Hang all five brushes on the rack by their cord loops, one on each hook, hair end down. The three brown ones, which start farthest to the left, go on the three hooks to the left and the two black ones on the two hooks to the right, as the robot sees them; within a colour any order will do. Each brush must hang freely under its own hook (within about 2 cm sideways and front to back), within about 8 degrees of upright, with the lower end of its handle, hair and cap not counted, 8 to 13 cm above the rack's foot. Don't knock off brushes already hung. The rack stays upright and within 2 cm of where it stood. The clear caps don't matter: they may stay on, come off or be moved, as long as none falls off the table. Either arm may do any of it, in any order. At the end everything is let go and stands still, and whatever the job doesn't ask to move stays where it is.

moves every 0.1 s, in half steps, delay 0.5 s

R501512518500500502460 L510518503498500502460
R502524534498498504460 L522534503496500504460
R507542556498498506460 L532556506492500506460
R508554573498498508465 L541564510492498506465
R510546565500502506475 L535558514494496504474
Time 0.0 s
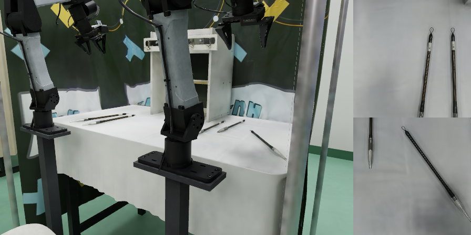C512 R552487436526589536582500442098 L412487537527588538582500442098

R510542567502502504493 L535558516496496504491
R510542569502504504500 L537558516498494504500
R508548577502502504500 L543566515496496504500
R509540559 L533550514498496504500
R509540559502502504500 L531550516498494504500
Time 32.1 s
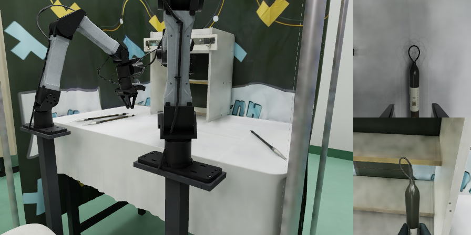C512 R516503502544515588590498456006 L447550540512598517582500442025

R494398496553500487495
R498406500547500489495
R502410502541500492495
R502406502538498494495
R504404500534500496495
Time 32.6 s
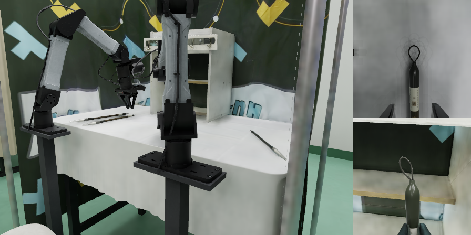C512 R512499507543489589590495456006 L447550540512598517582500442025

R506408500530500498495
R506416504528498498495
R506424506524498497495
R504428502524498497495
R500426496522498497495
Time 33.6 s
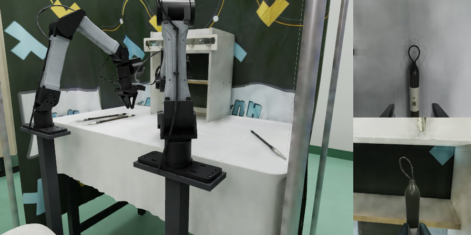C512 R513498512542475587589496455006 L447550540512598517582500442025

R501446488514500499495
R499462488510500499495
R498472492506500500495
R498488498
hold
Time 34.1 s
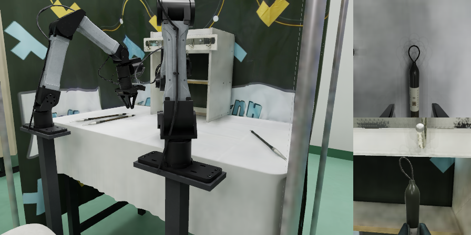C512 R513495513542471586590497456006 L447550540512598517582500442025

R502506502
R502508502
R502508502
R500508502
R500508502
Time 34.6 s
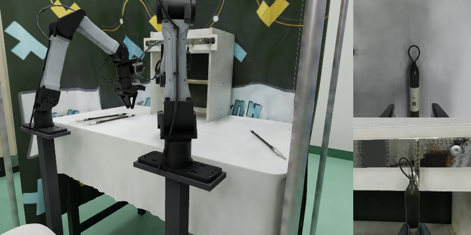C512 R513488511542465584589500455006 L447550540512598517582500442025

R500506502
R502504500
hold
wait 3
R502502498
R504502496498502502495
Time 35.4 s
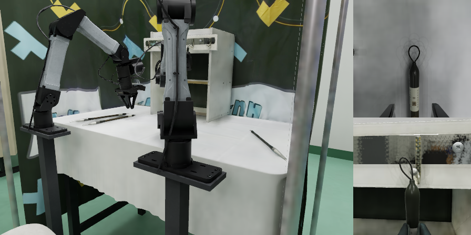C512 R513488512542466584589500455006 L447550540512598517582500442025

R508502500498500502495
R510504507496498500495
R507504510
R505506512496494500495
R501502514498492500495
R499498514498492500495
R501498514498494500495
R501496512
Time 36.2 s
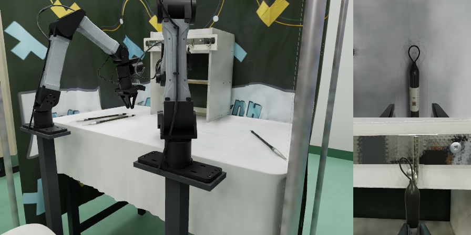C512 R514488512542467584589499455006 L447550540512598517582500442025

R501496512500494500495
R501498512498494500495
R503502514498492500495
R505504514496492502495
R505504514496492502495
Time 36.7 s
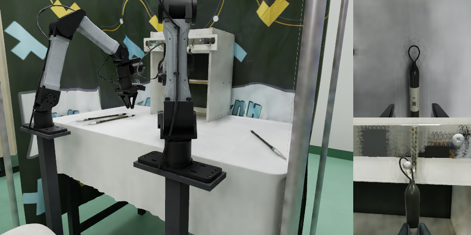C512 R515489513541469586590498456006 L447550540512598517582500442025

R505502516498494502495
R501498512500494500495
R497496510
R500498506
R500498506
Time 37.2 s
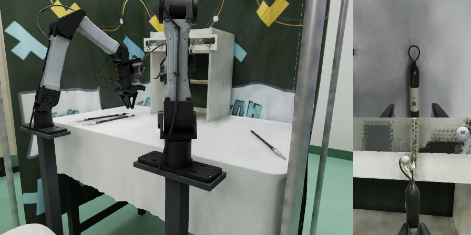C512 R516490515539471587591496458006 L447550540512598517582500442025

R498498506
R498498506
R498498504
hold
hold
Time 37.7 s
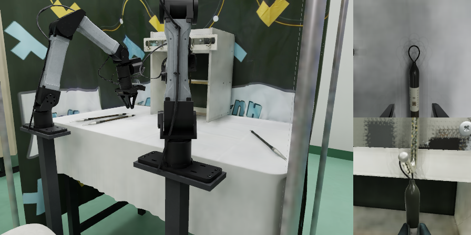C512 R517491516538473588591496460006 L447550540512598517582500442025

hold
R500500502500500500519
R500500502500500500519
R500502502500500500515
R500508500
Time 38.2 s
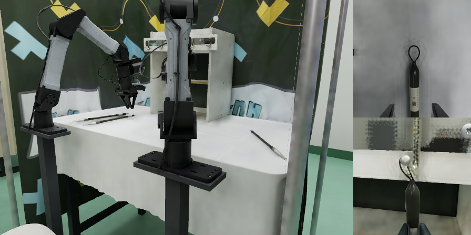C512 R517490516537472589592496461006 L447550540512598517582500442025

R500512500
R500510500
R495512488
R491514477
R493524455490500499500
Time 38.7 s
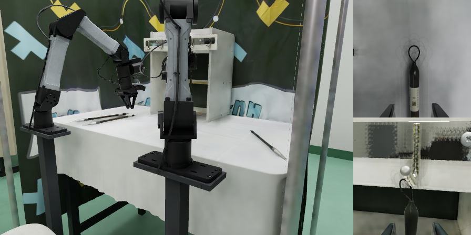C512 R517489516537471588592497461024 L447550540512598517582500442025

R500520440486500499500
R518516439476498503500
R535514450468496504500
R550536463456496505500
R558568467445494509500
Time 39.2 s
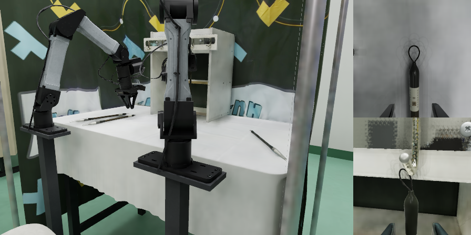C512 R517492515537473589592496461024 L447550540512598517582500442025

R552594469437492512500
R546604465433490514500
R542600460433488516500
R541590456435488516500
R541576456439486516500
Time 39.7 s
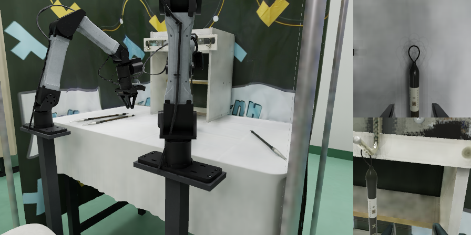C512 R524493506537486592592492462024 L447550540512598517582500442025

R539564456441484517500
R539562452441482515500
R535562448441482515500
R533566446441482515500
R533576444437480516500
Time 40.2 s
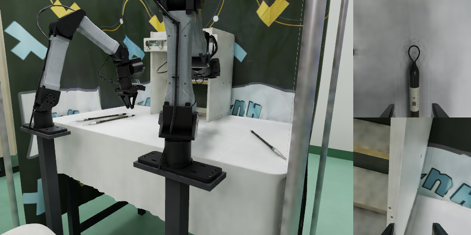C512 R537508499535524591594487467024 L447550540512598517582500442025

R532586440435480518500
R532588434435480520500
R509566446453484515500
R507562444453482515500
R513558441453482517500
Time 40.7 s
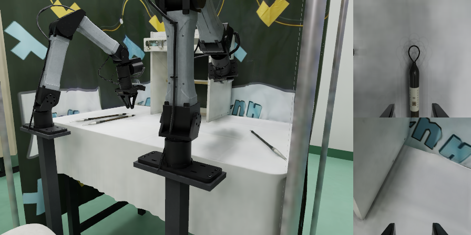C512 R551516491528553580596486475024 L447550540512598517582500442025

R511544457461484514500
R519548447459486514500
R513550443457486516500
R509540454463486514500
R509540452465488514500
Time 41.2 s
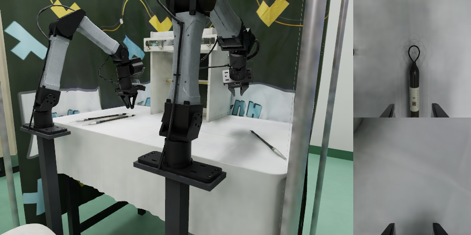C512 R560527482518577561598489484024 L447550540512598517582500442025

R505538450465488514500
R507534454467488512500
R505532456469490510500
R498530458471490510500
R496524462475492509500
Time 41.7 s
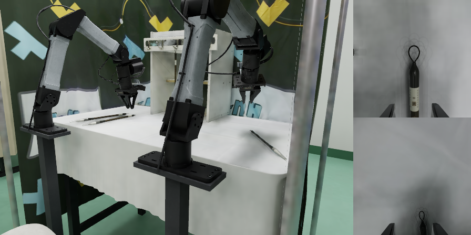C512 R568533476510588545599493491024 L447550540512598517582500442025

R498520466477492509500
R494518470482494507500
R496518472482494507500
R494518470481494509500
R498518470481494509500
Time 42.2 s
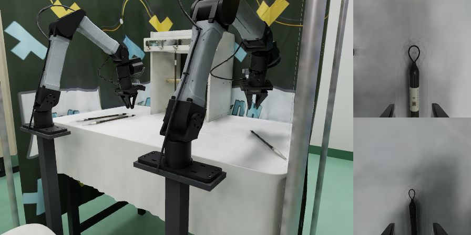C512 R572538472505594534600497495024 L447550540512598517582500442025

R496518472484494507500
R489514475486494507500
R485512479488494507500
R485510483490496505500
R487510483490496505500
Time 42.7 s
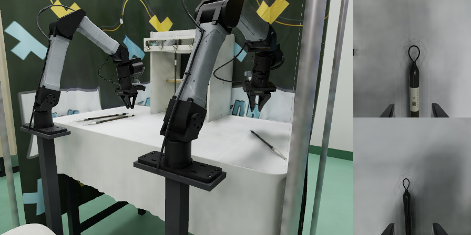C512 R573539470503596529600498496024 L447550540512598517582500442025

R487510483490496505500
R487510485490496505500
R491506489494498504500
R496502496
hold
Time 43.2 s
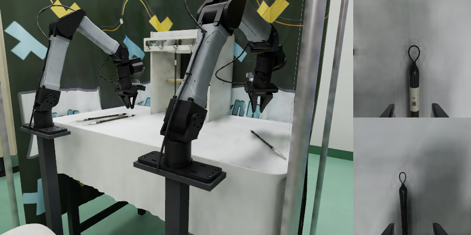C512 R574540468502597526600499497024 L447550540512598517582500442025

hold
hold
hold
hold
hold
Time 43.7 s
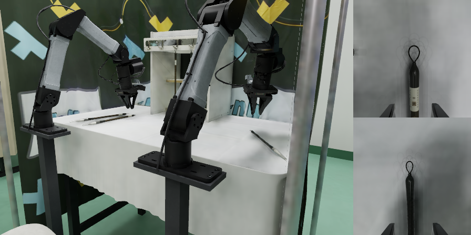C512 R573542466499598521600501499024 L447550540512598517582500442025

R496526492
R495548484
R493550484
R497544488
R506534498506500494500
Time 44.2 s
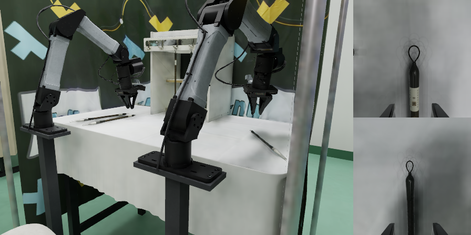C512 R573542466499598521600501499024 L447550540512598517582500442025

R504538498504500494500
R502534496
R504530498
R502528498
R502526498
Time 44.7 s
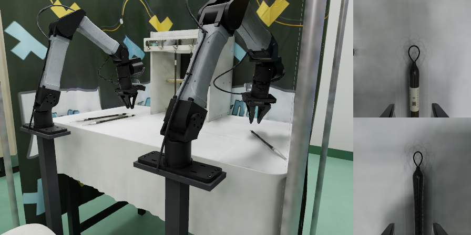C512 R571549463497598519600503499024 L447550540512598517582500442025

R500528498
R500526496
R498530496
R498530494
R496526494
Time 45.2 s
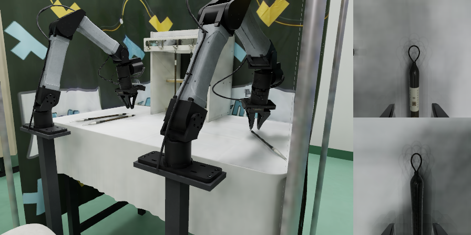C512 R571555463499598521600501499024 L447550540512598517582500442025

R496522494
R496516494
R496514494
R494514492
R494514492
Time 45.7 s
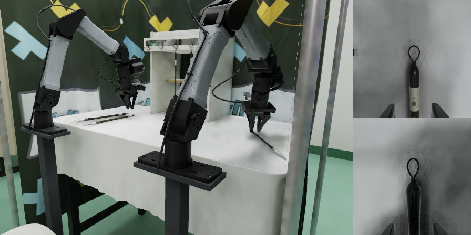C512 R572557463500598522600500499024 L447550540512598517582500442025

R496512494
R500506498
hold
hold
hold
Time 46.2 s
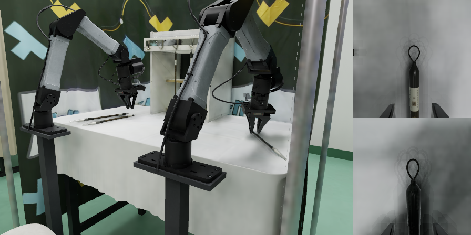C512 R572558463500598521600500499024 L447550540512598517582500442025

hold
hold
hold
hold
hold
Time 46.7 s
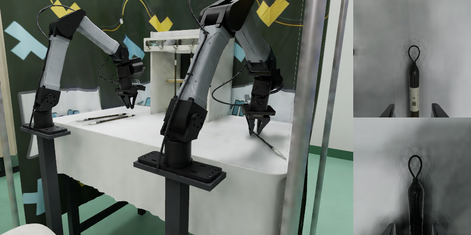C512 R572559463500598521600500499024 L447550540512598517582500442025

R498500498500500502476
R498500498500500502476
R498500498500500502492
R498500500500498502494
R498500500500498502494
R498500500500500502494
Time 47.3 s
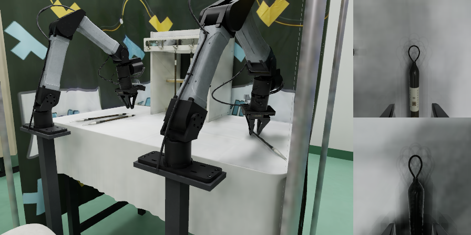C512 R572560463500598521600500499016 L447550540512598517582500442025

R498482502
R498462502
R493432512508502496494
R491404521514504493494
R476372539529508486494
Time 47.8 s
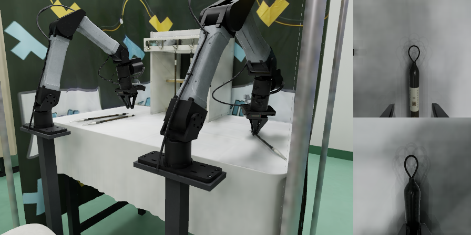C512 R572560463500598521600500499007 L447550540512598517582500442025

R465342556541512480494
R467372552535510482494
R457382554539512484494
R455392553543516484494
R445382557549518483494
R444356569557518477494
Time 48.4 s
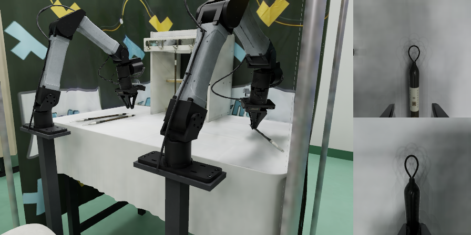C512 R570554462500598521600501497007 L447550540512598517582500442025

R454346573564520474495
R460352570564522474494
R462364564562524476494
R464368562564524476494
R467370558566524476494
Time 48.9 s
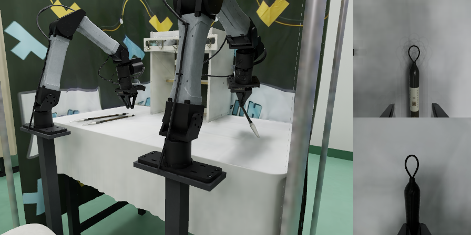C512 R559532471511590542599492491007 L447550540512598517582500442025

R469368552570524476494
R473370549571526478494
R475372543575526478494
R476376539577526478494
R476380535579524481494
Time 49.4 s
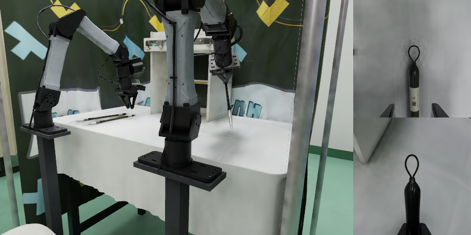C512 R546514482525572565597484481007 L447550540512598517582500442025

R478380533581524481494
R480376529585522483494
R481376523585522483494
R481382519585520485494
R481394511579518489494
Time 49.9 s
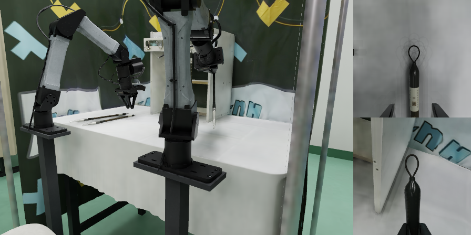C512 R537505490537548579593480469007 L447550540512598517582500442025

R484404503575516490494
R490406495570516494494
R492410494566514496494
R502420496558512497494
R506430498550510499494
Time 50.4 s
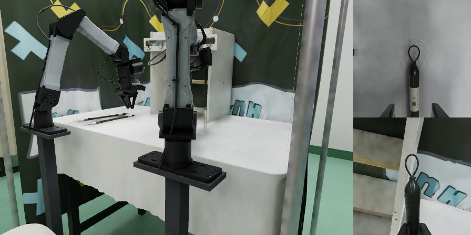C512 R530498496546517587589483457007 L447550540512598517582500442025

R510438501542508498494
R508440496536506500494
R508438494532504500494
R510438497530504500494
R510442501528504502494
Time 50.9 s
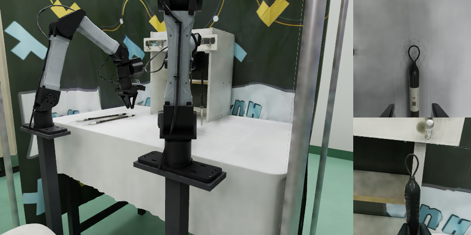C512 R527495499551495586586490449007 L447550540512598517582500442025

R512446505524504501494
R510444501524502501494
R508440496524502501494
R504442494524502501494
R500442494524502501494
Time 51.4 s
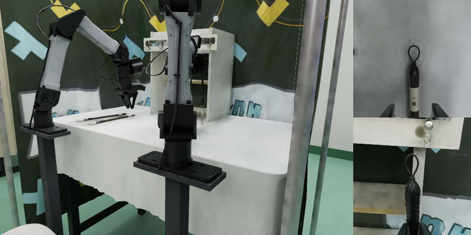C512 R528495501552488585585494447007 L447550540512598517582500442025

R500442494524500501494
R500442494524502501494
R500448494522502501494
R500462494516500501494
R502474494512500501494
